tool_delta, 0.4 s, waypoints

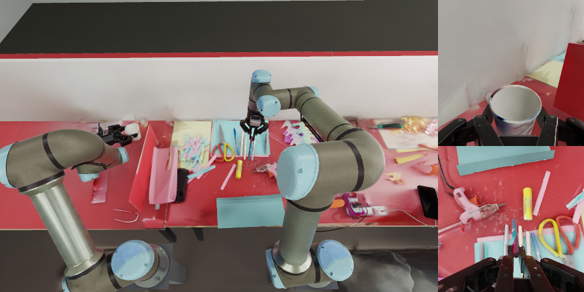R 149 908 620, -3 97 -22, -99 0 15, 11. L -460 984 709, 67 40 62, 68 0 -73, 66. Camera 1041, -1 85 53, 100 1 0

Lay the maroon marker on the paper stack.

R469499518500500500489 L500500500500500500461
